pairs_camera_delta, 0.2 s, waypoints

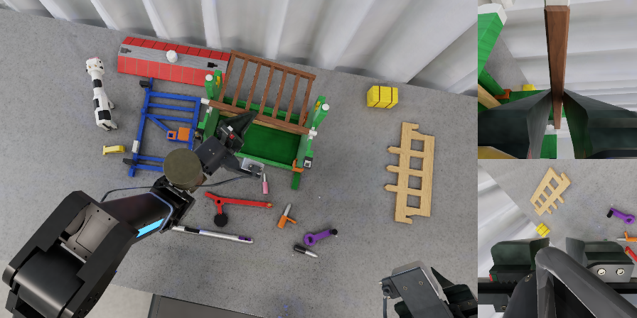R 287 180 485, 23 -44 87, -74 49 45, 23. L 24 -86 635, 70 -68 21, 11 -18 -98, 12. Camera 768, 1 -21 -98

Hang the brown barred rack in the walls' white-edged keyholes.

R: rotation rx=-0.1 ry=+0.0 rz=+0.0 grip=+1 | L: position x=+0 y=+2 z=+6 rotation rx=+0.2 ry=+0.1 rz=-0.3 grip=-12
